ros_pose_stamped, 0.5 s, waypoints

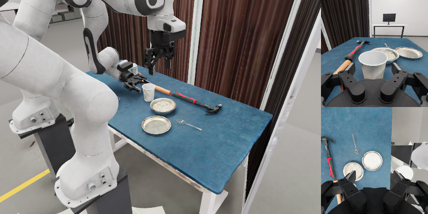R 325 -246 306, -1 -1 -100, -100 -2 1, 85. L 479 25 70, 19 -96 -22, -98 -19 -1, 85. Camera -219 -770 640, 60 58 -55, 69 -72 0
right_pose: {position: {x: 0.3249, y: -0.2455, z: 0.3060}, orientation: {x: 0.716, y: -0.698, z: 0.000, w: 0.006}}
right_gripper: {position: 0.0850}
left_pose: {position: {x: 0.4792, y: 0.0254, z: 0.0704}, orientation: {x: 0.603, y: -0.499, z: 0.482, w: 0.394}}
left_gripper: {position: 0.0849}

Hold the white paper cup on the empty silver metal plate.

left_pose: {position: {x: 0.4842, y: 0.0047, z: 0.0615}, orientation: {x: 0.604, y: -0.500, z: 0.479, w: 0.394}}
left_gripper: {position: 0.0426}
